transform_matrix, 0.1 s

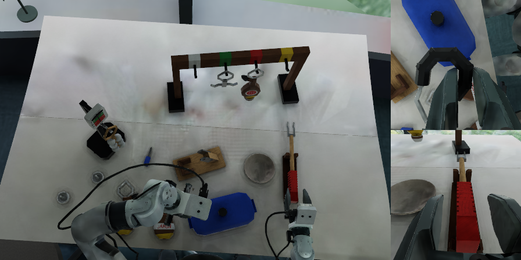R 307 -269 78, 99 1 -17, 1 -100 1, 45. L 215 42 184, -10 -41 -91, -97 24 0, 14. Camera 73 27 1132, 37 1 -93, 6 -100 1
right matrix: 0.172 0.008 0.985 0.307 0.008 -1.000 0.007 -0.269 0.985 0.006 -0.172 0.078; gripper: 0.045
left matrix: -0.214 -0.972 -0.098 0.215 -0.881 0.236 -0.411 0.042 0.423 -0.002 -0.906 0.184; gripper: 0.014

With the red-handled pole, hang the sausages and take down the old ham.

right matrix: 0.161 -0.009 0.987 0.319 0.004 -1.000 -0.010 -0.271 0.987 0.006 -0.161 0.065
left matrix: -0.215 -0.972 -0.098 0.215 -0.881 0.236 -0.411 0.042 0.423 -0.002 -0.906 0.184; gripper: 0.000
